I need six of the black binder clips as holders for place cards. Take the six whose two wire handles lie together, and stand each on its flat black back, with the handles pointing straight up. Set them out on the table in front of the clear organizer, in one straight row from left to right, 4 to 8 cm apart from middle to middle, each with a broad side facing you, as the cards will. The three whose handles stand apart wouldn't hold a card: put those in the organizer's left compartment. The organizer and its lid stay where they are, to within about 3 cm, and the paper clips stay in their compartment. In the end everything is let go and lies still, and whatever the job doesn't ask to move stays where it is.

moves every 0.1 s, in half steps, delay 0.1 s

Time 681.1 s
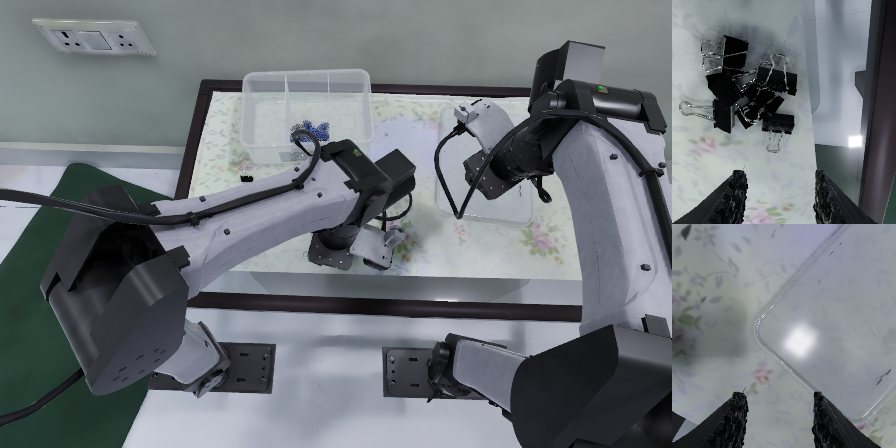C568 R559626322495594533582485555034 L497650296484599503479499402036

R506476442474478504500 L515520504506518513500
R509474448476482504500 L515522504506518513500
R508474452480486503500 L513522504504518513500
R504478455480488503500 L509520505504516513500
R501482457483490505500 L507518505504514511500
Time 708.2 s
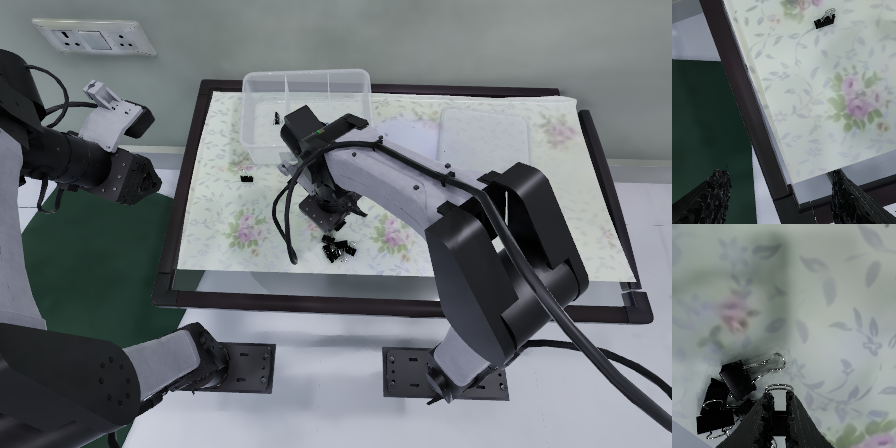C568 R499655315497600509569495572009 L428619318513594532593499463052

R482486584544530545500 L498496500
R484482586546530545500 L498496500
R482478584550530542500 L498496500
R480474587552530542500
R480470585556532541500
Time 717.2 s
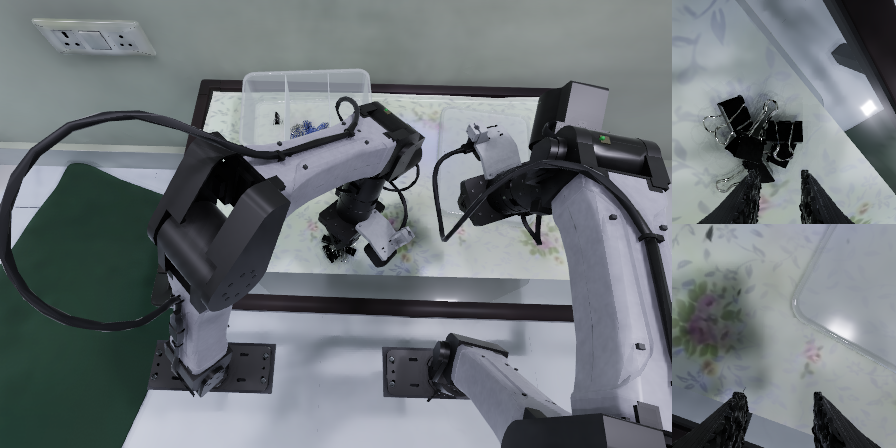C568 R554629311490593534595499530034 L502654301480595477436470430022

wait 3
L496512499
L493520495
L493526497
L503520508507500493500
L511510516509500490500
L516504520510500488500
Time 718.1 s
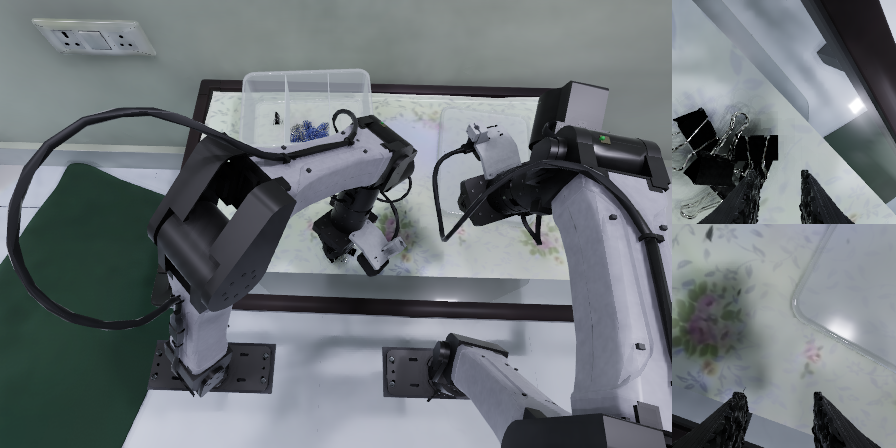C568 R554629311490593534595499530034 L498657298476593473437464431022

L516498520510500488500
L513498518509498490500
L513496518509498490500
L513494518509498490500
L511500514509500492500
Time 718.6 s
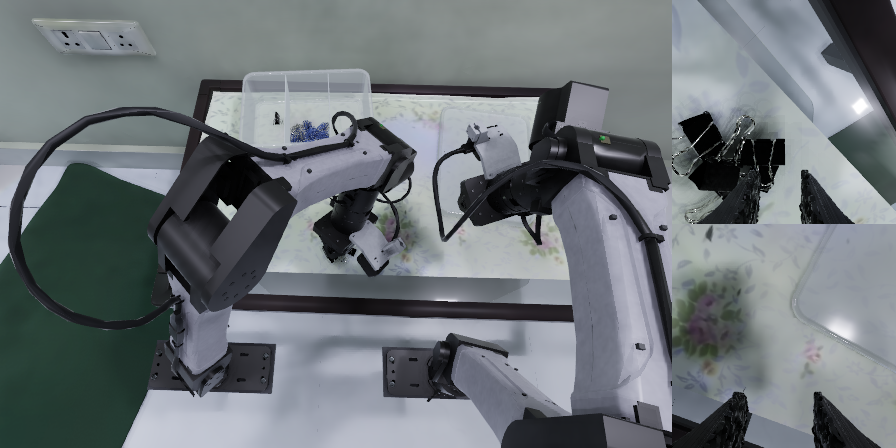C568 R554629311490593534595499530034 L499659298478594475436466431022

L508504509507500493500
L503508504505500495500
L500510502
L503508504
L503502504
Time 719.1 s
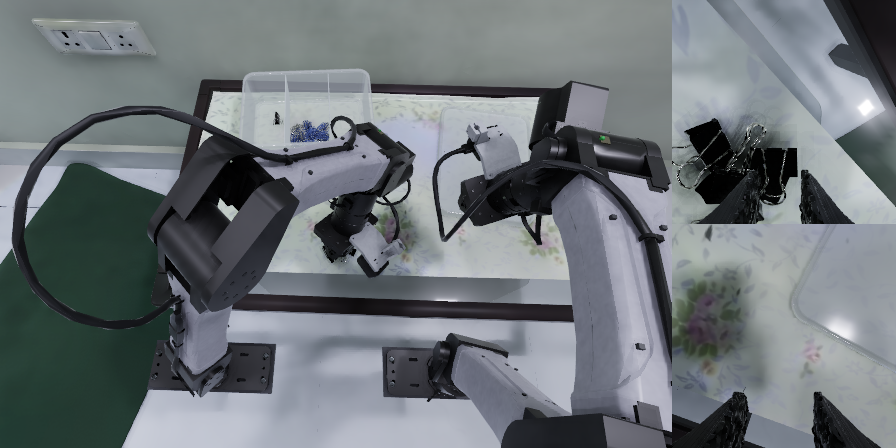C568 R554629311490593534595499530034 L499661299479595476436468431022

L503498506
L503494506
L503494504
L501494504
L501494504
L501492504
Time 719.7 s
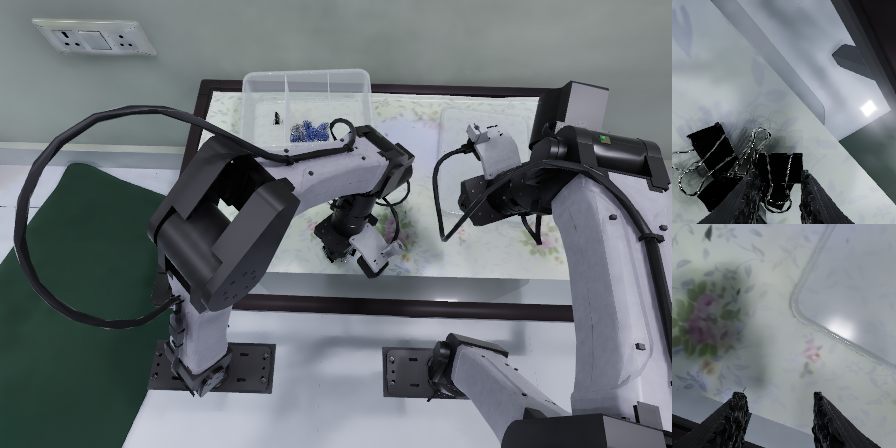C568 R554629311490593534595499530034 L500662299480595477435469430022

L502492502
L500494502
hold
hold
hold
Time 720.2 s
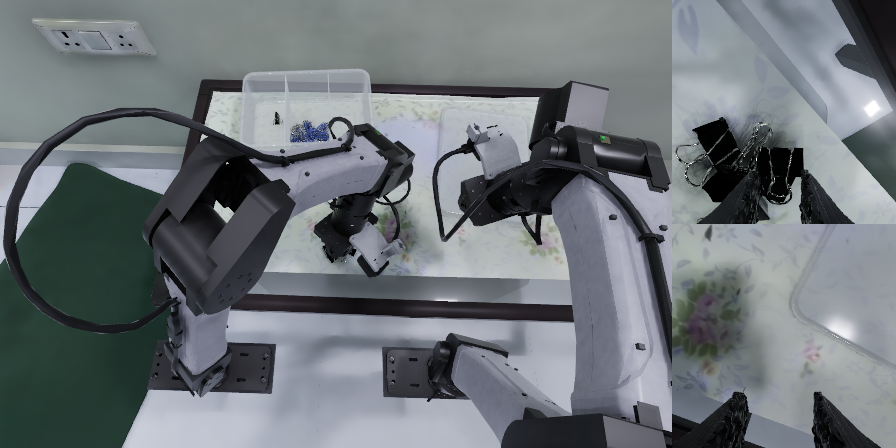C568 R554629311490593534595499530034 L500661299481596478435471430022

hold
L500502498498500500484
L500500498498500500484
L500500500498500500494
hold
hold
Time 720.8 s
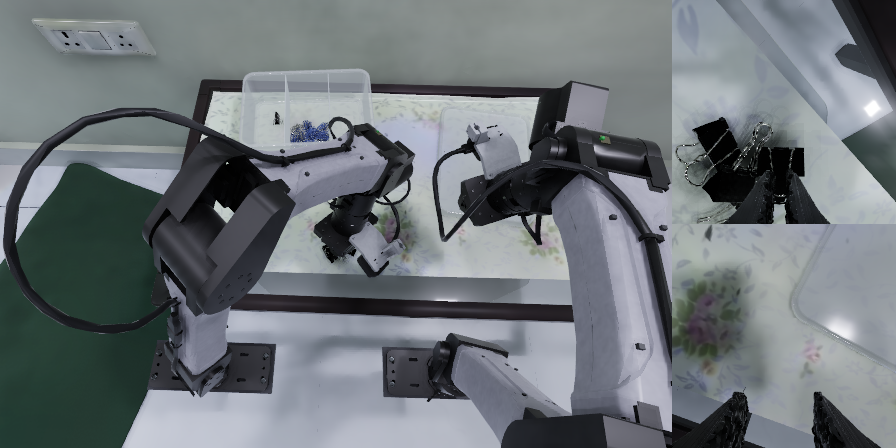C568 R554629311490593534595499530034 L500661299481596478435471430009

hold
L490486502
L479472506
L484446511
L494422513
L499434508
L493456497
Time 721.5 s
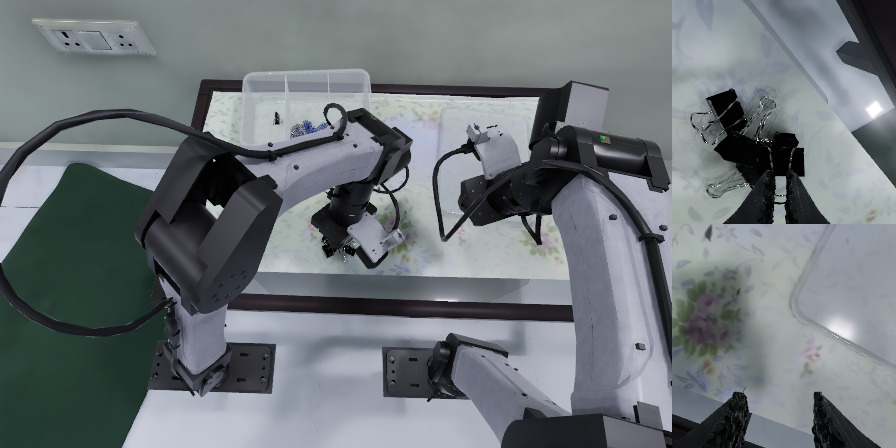C568 R554629311490593534595499530034 L500655303483596479434473429009

L483480485495500507500
L486486488495500507500
L488488492
L490488491
L493490495
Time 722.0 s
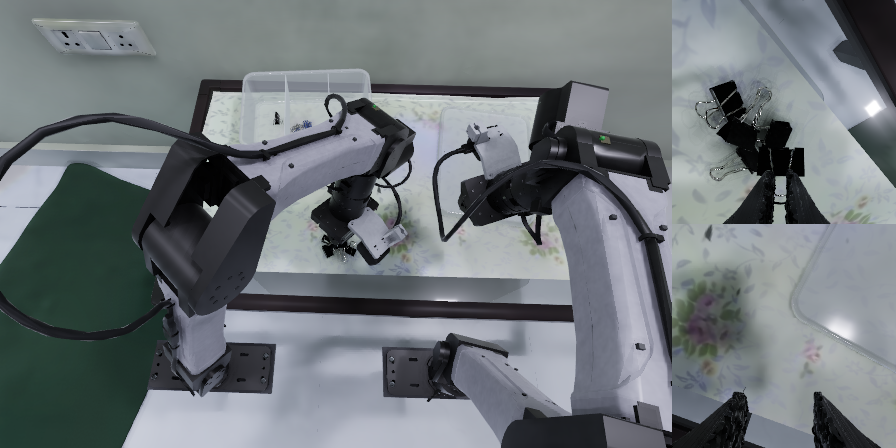C568 R554629311490593534595499530034 L499653302482596478435471430009

L496492499
L500492502
L502494502
L502498502
hold
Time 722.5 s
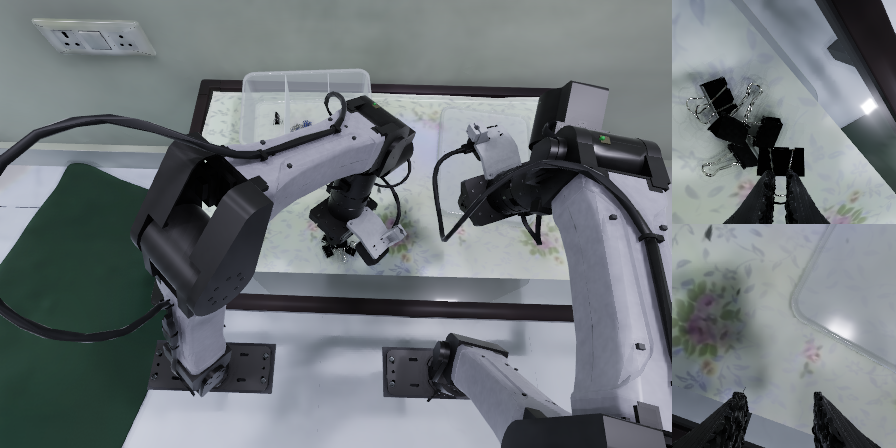C568 R554629311490593534595499530034 L498651302480595477435470430009

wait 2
L488490524503490495500
L476478551505482493500
L469468568509476490500
L464462575509476490500
L465464569509478490500
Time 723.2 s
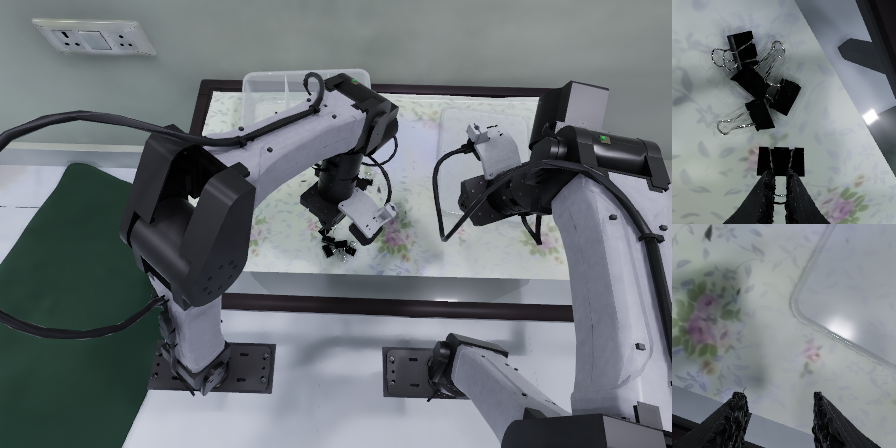C568 R554629311490593534595499530034 L495648310486597479442475423009

L466466565507480491500
L466470565507480491500
L467472567505480493500
L468476564503480493500
L469484566501478494500
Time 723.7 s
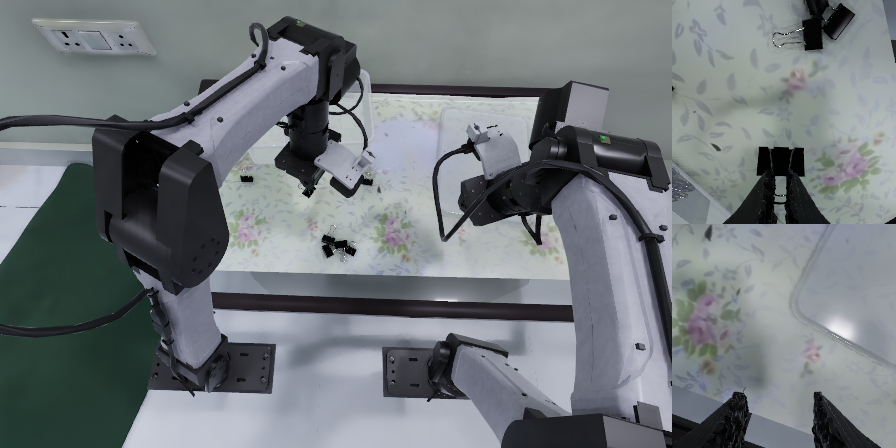C568 R554629311490593534595499530034 L489639324495599486453485413009

L469496566499478494500
L470502564497476494500
L471504568497476492500
L473504569499474492500
L473508569498472490500
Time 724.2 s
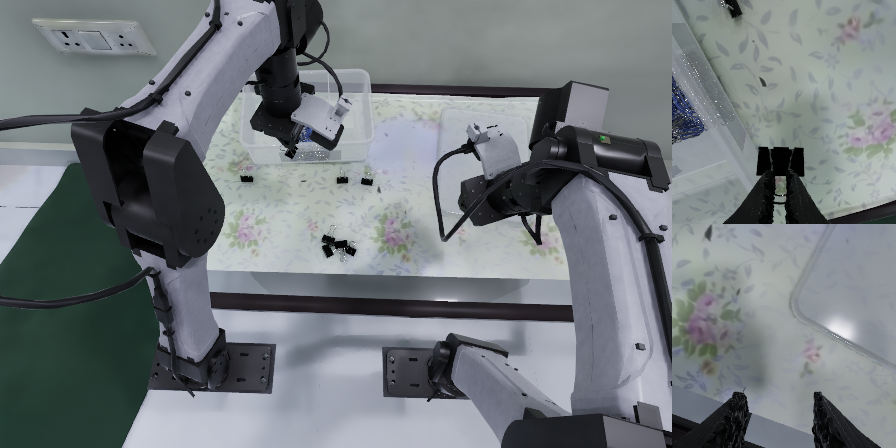C568 R554629311490593534595499530034 L480630340500600496468496405009

L473524569498470490500
L473538569498470490500
L475548565496470490500
L479568566496472490500
L482582570500472490500
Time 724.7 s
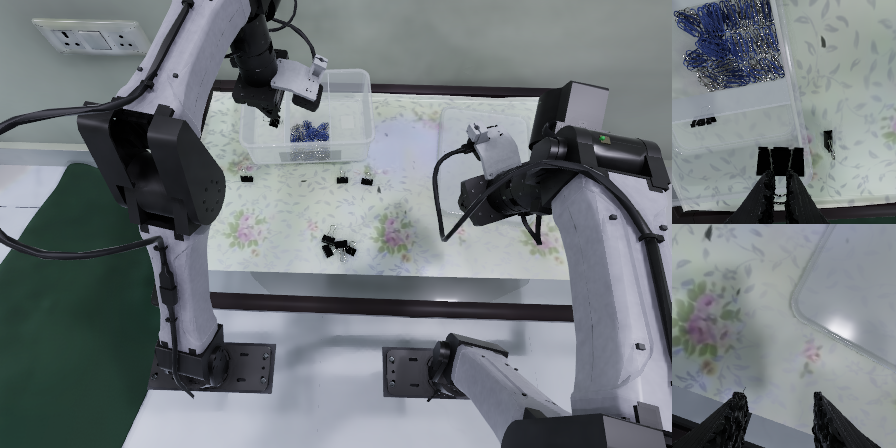C568 R554629311490593534595499530034 L472629355504600503484504401009

L486590571502474489500
L489598581508476488500
L493608580510478490500
L495612576510480490500
L501594567510484490500
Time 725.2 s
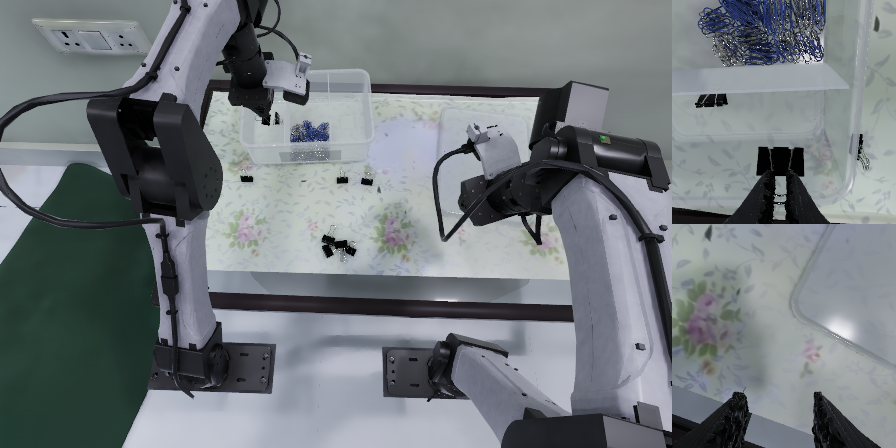C568 R554629311490593534595499530034 L466639363504600504498505400009

L505588556509488490500
L508584545509492490500
L508586537505494491500
L508582535505494491500
L508572537507494491500
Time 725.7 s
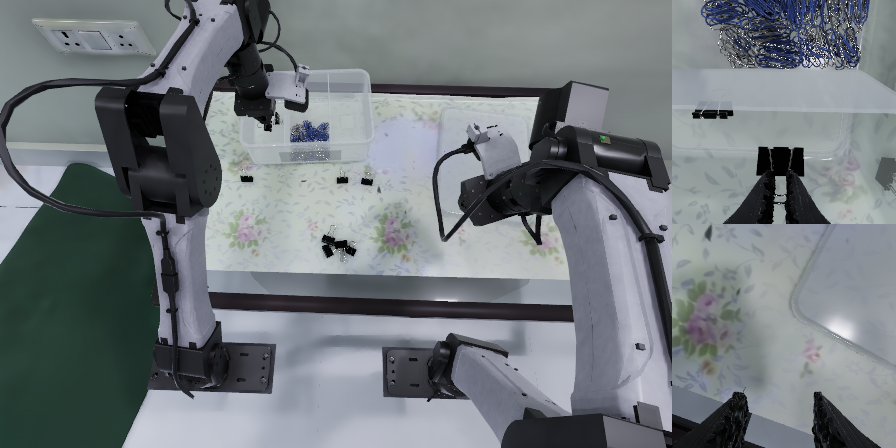C568 R554629311490593534595499530034 L465648366504600507502507400009

L510570533505494491500
L509570529503496491500
L509568529503496491500
L508572525503496491500
L508572523501496492500
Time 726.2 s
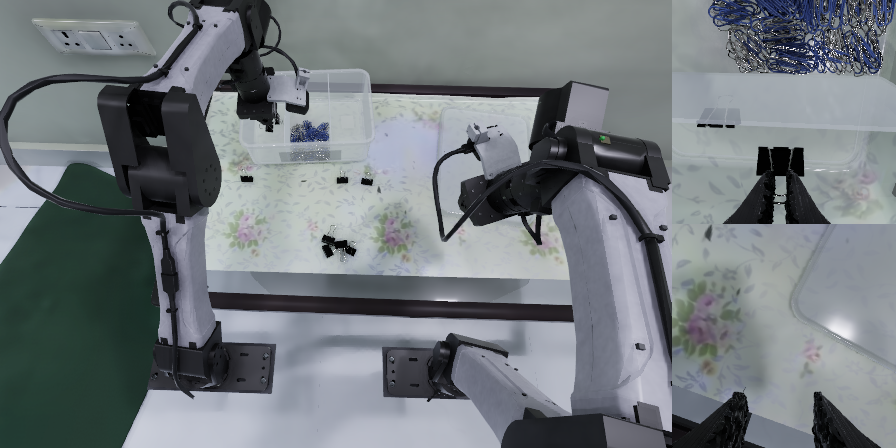C568 R554629311490593534595499530034 L466651368505599509503509400009

L508564523501496492500
L508554525503496493500
L508552523503496493500
L508552521501496492500
L507552519501496492500
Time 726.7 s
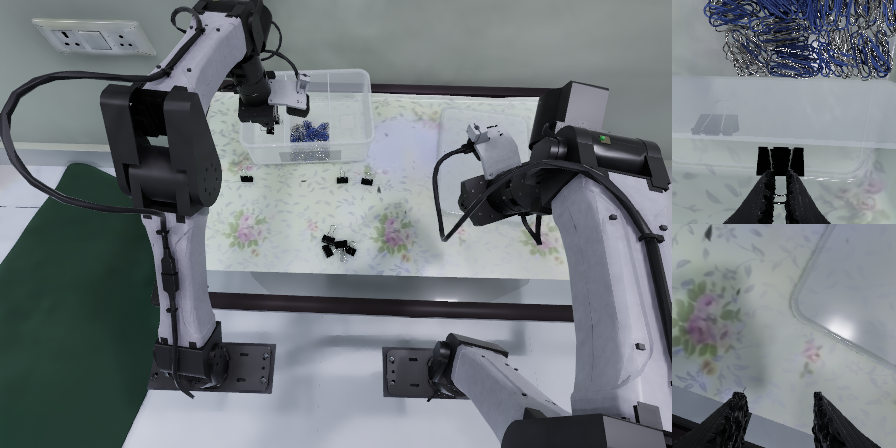C568 R554629311490593534595499530034 L466654369505599509503509400009

L507544517501496494500
L507528515503496495500
L507508515506498497500
L504498511
L503496506
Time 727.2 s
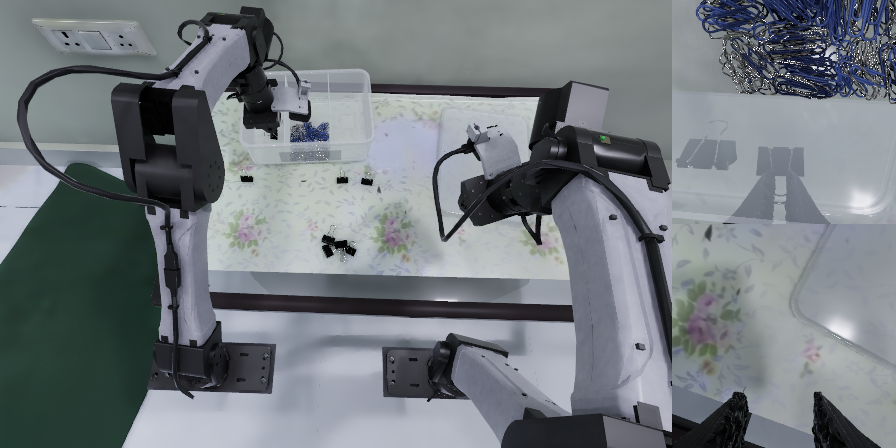C568 R554629311490593534595499530034 L466660370507599509505508400009

hold
hold
hold
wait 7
L500498498498500500509
L500498498498500500509
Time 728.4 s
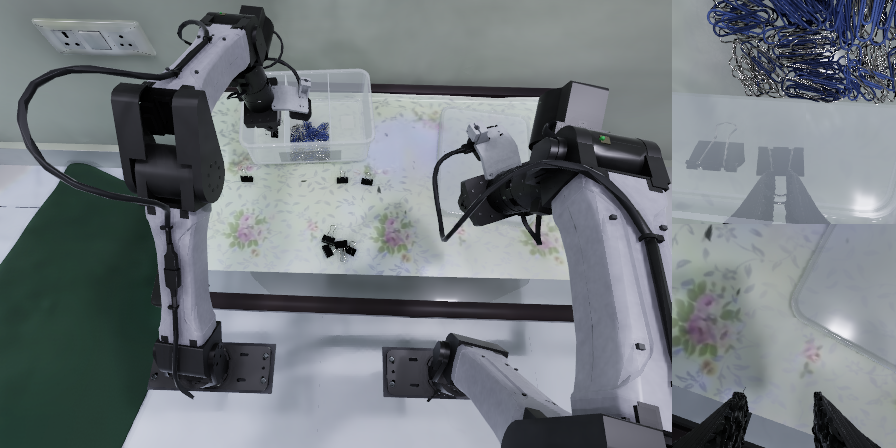C568 R554629311490593534595499530034 L466660371508599510506510401009

L500498498498500500506
hold
hold
hold
L500452498
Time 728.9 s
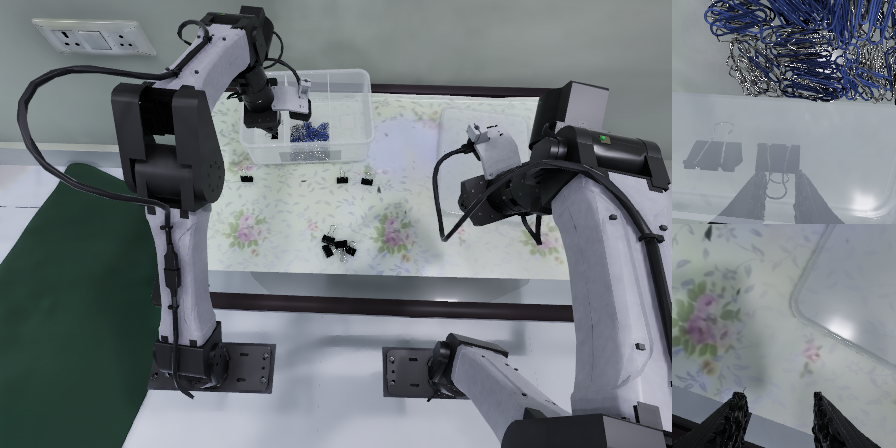C568 R554629311490593534595499530034 L466660371508599510506509401017

L500410498
L510388476501512506500
L521394444500524510500
L527426410497536517500
L536428403504546522500
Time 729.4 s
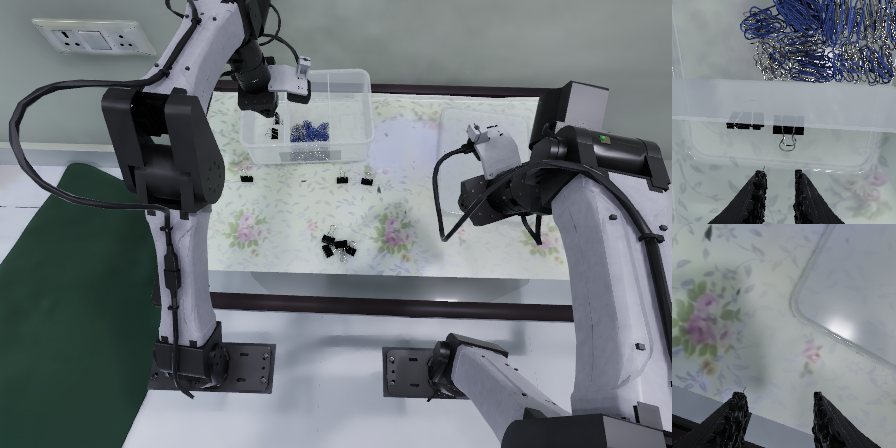C568 R554629311490593534595499530034 L468647369507599510502510401017

L524438429509538519500
L518452440515538518500
L516472440517540519500
L509480458515532516500
L521478468525536514500
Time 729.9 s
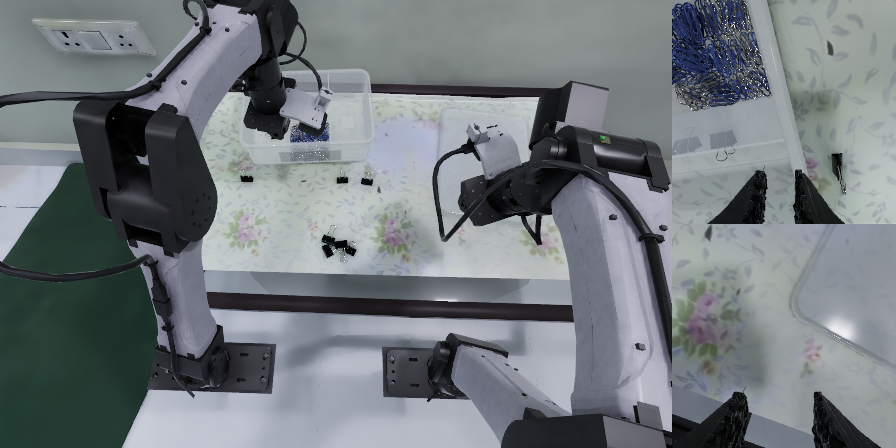C568 R554629311490593534595499530034 L474641351500600506478506403017

L529482467529542513500
L517486471524534512500
L526484473528536509500
L526492473532540511500
L516494477528532509500
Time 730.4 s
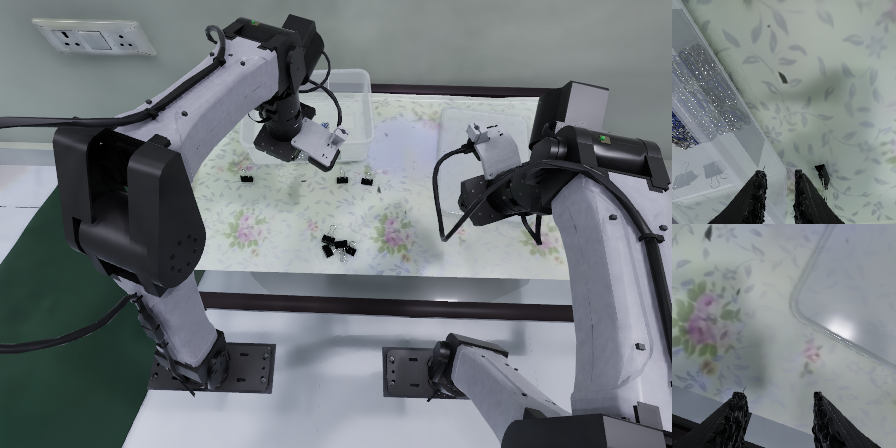C568 R554629311490593534595499530034 L479642340497599512457509410017

L528494475530536509500
L530496475534538506500
L523496480530532507500
L528496475531536505500
L532496476535538504500
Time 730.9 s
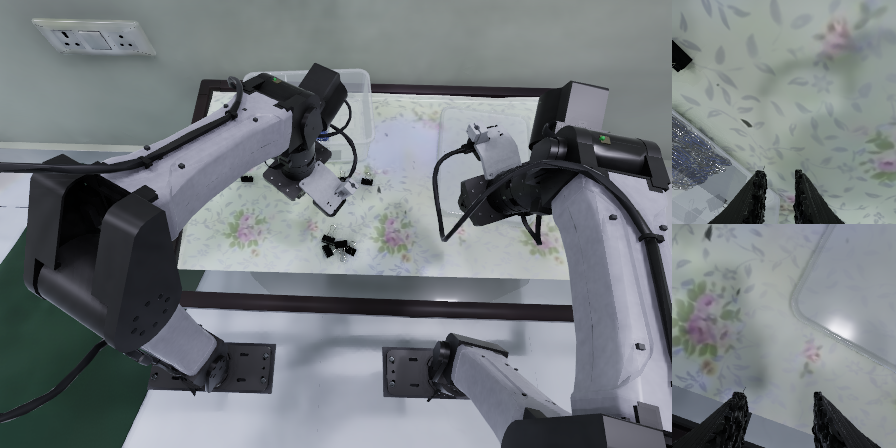C568 R554629311490593534595499530034 L484646328495598519438512422017

L523496482531532505500
L530496477531536503500
L534498476535538502500
L525498481531530501500
L532496474531534501500
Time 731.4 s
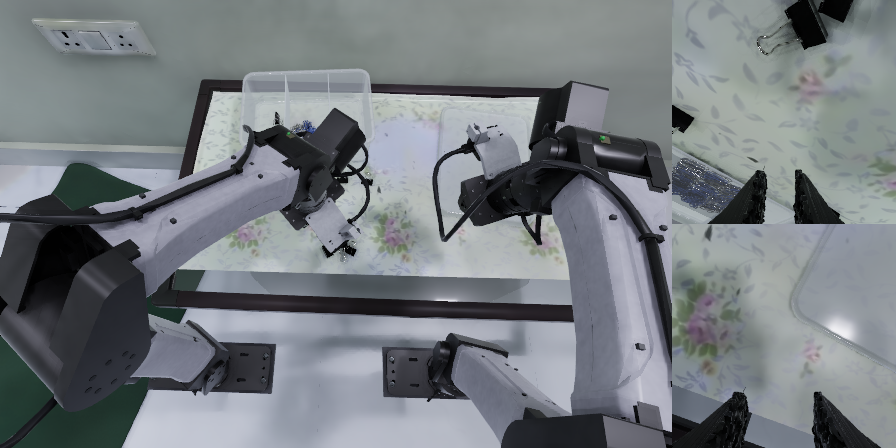C568 R554629311490593534595499530034 L489650317497596528422515440017

L536498476534536498500
L528498483530528499500
L531496480530530497500
L533494488532528495500
L527496481530528495500
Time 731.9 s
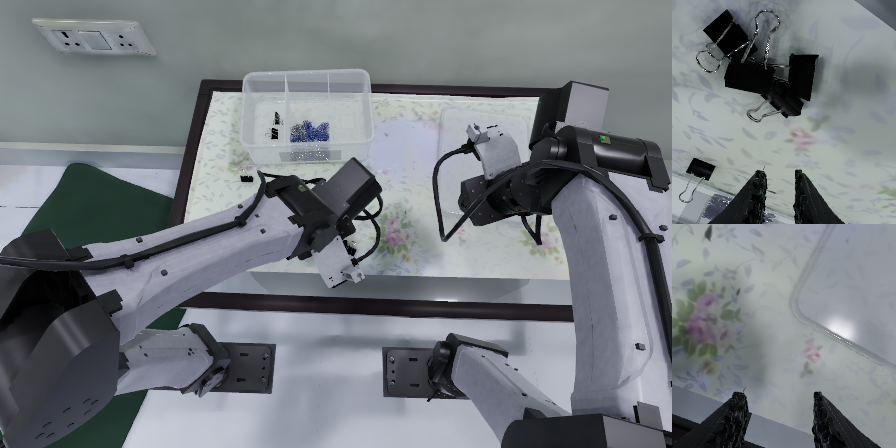C568 R554629311490593534595499530034 L494654308502594535411518458017

L525490492526522496500
L523486502525516494500
L521488505525516494500
L520490497523516494500
L518488499523514494500
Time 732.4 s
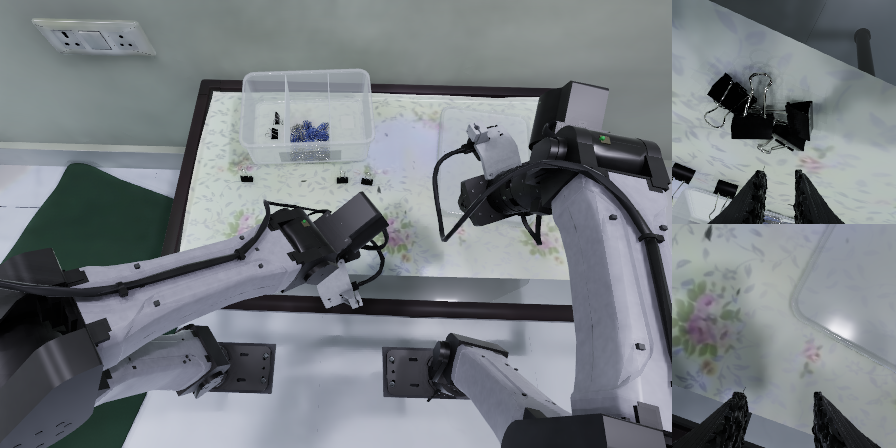C568 R554629311490593534595499530034 L497656302507592540406519471017

L519486503521512492500
L517486505521512492500
L515486504521510492500
L517486503521510492500
L514484508519508493500
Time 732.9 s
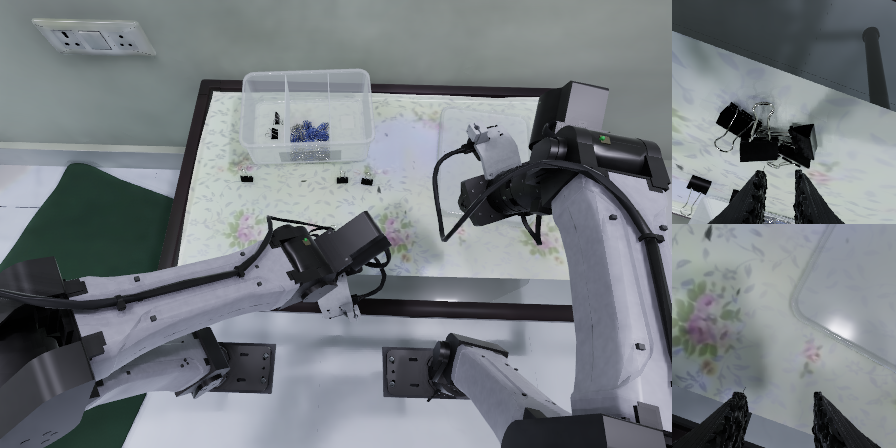C568 R554629311490593534595499530034 L498658298510590542404520479017

L512484512519506493500
L509482515517504493500
L509482515517504493500
L509482515515502491500
L509482515515502491500
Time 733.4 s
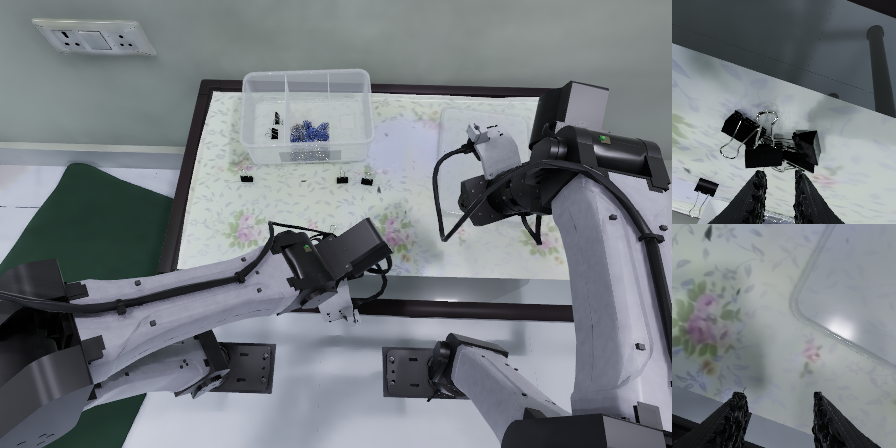C568 R554629311490593534595499530034 L499658298511589543404521481017

L506484513513502494500
L506490511510502496500
L503496506
L503498504
hold
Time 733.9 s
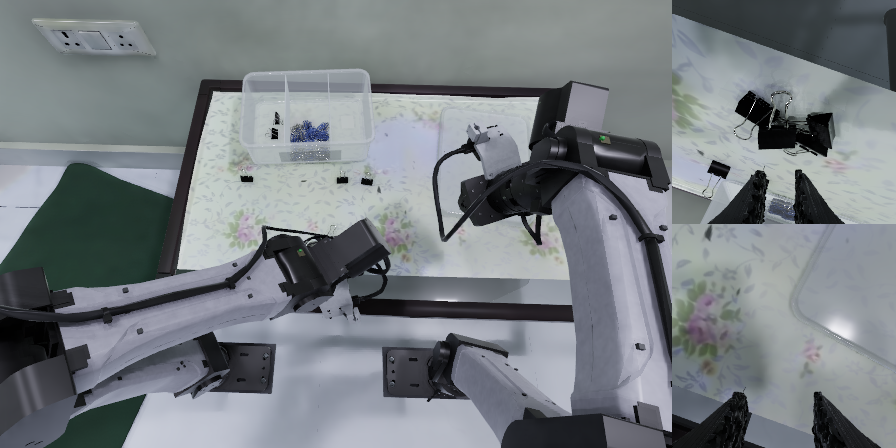C568 R554629311490593534595499530034 L500656300514586549405525484017

hold
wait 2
L506516499498498500506
L510530498496496503506
L510534498496496503500
L504530497494496503500
